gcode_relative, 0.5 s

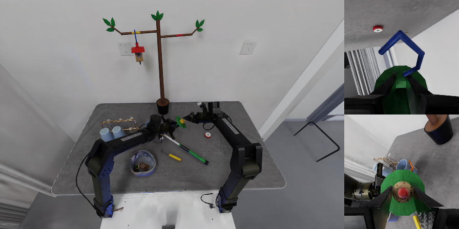R 423 -133 251, 37 83 -42, 43 -55 -71, 32. L 414 -82 204, 47 -81 -36, 88 41 24, 16. Camera -125 -22 880, 68 -3 -73, -4 -100 1

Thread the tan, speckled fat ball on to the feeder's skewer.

T1 G91 G1 X0.5 Y0.2 Z0.9 A-0.1 B0.1 C-0.3 S51.8
T2 G91 G1 X0.0 Y0.0 Z0.0 A0.0 B0.0 C0.0 S0.0
